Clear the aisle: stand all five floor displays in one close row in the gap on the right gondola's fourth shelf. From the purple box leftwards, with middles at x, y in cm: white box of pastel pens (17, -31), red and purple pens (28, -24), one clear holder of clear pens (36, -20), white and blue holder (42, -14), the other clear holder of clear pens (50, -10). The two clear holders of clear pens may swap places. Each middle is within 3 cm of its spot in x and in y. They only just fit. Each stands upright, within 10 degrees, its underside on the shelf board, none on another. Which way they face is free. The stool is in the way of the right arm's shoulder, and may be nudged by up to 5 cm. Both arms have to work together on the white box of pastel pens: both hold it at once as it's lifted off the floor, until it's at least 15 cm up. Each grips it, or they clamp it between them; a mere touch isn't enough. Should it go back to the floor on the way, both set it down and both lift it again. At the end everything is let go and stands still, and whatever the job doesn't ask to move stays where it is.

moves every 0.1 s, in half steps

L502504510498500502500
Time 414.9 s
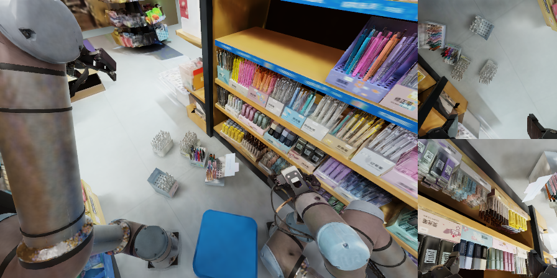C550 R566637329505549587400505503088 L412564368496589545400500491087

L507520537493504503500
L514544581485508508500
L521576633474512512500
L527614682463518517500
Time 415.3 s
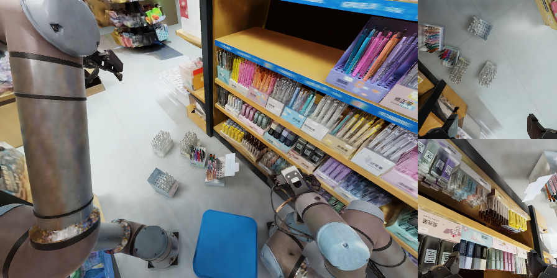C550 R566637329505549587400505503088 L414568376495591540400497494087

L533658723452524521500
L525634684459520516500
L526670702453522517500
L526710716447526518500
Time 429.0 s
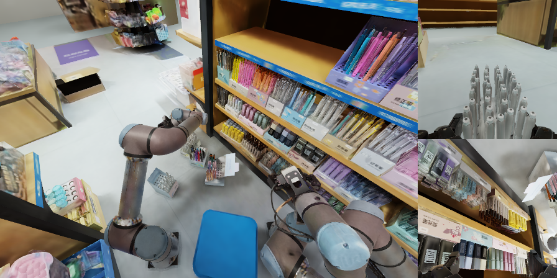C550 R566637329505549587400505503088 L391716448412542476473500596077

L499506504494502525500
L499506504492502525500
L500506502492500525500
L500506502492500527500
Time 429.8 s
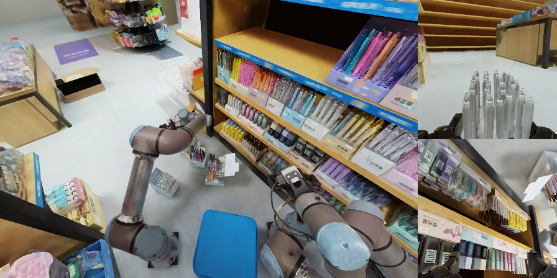C550 R566637329505549587400505503088 L391717448406523474473500596072

hold
L502502502500502502460
L500502502500500502460
L500502500500500500460
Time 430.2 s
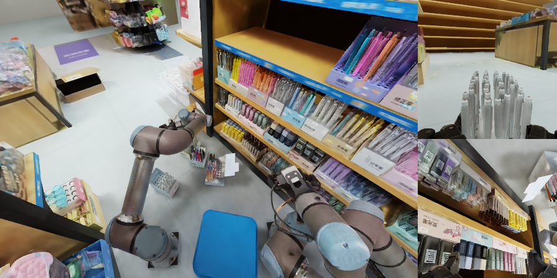C550 R566637329505549587400505503088 L391717448406522475474500597067

hold
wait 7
L504454499500506500490
L509406497500514500490
L517360496500526500490
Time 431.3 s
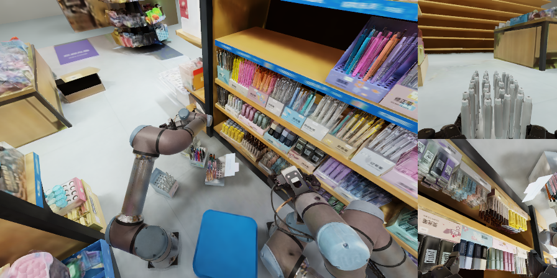C550 R566637329505549587400505503088 L392713448405522477476500597067

L523326497500538500490
L519360497500532500490
L525354496500538500490
L529348494500544500490
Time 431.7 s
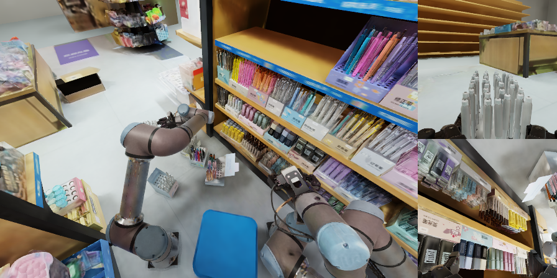C550 R566637329505549587400505503088 L394695448403522491491500600067

L537334493500552500490
L543324494500560500490
L535362493500548500490
L537364493502550502490
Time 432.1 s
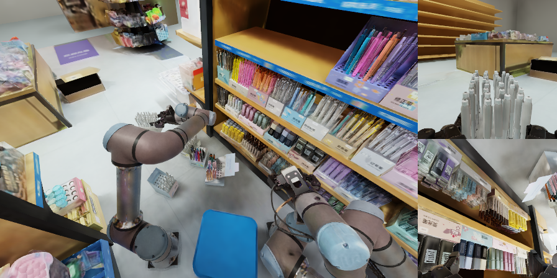C550 R566637329505549587400505503088 L399677448403522513513500599067

L541364494502552502490
L547362495502556502490
L539384494502546502490
L539388494502544502490
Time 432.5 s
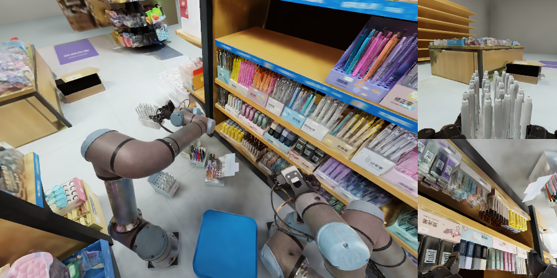C550 R566637329505549587400505503088 L405662448408522533534500594067

L530408490502536502490
L534406491502538502490
L528420490502532502490
L536408491502540500490
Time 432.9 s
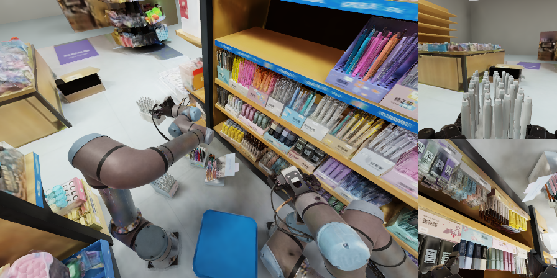C550 R566637329505549587400505503088 L409652448414521546548500588067

L530424490502532500490
L540410492502540500490
L550396491502548500490
L562380491502556502490
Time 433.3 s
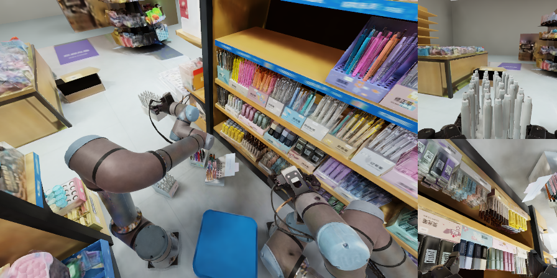C550 R566637329505549587400505503088 L413644447421521558559500581067

L570368490502564502490
L576362489502566502490
L581360488504568503490
L585360488504570503490
